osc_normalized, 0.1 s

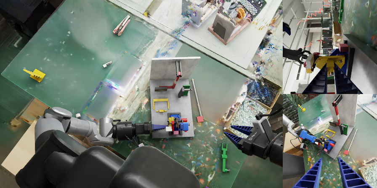R 377 -192 305, 8 77 -63, 91 -32 -28, 40. L 302 3 80, 56 -83 0, 0 -1 -100, 16. Camera 118 25 1130, 24 15 -96, 53 -85 0

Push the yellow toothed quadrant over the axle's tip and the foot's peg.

[0.000, 0.000, 0.000, 0.000, 0.000, 0.000, 0.22, 0.001, 0.000, 0.003, 0.000, 0.000, 0.000, 0.30]
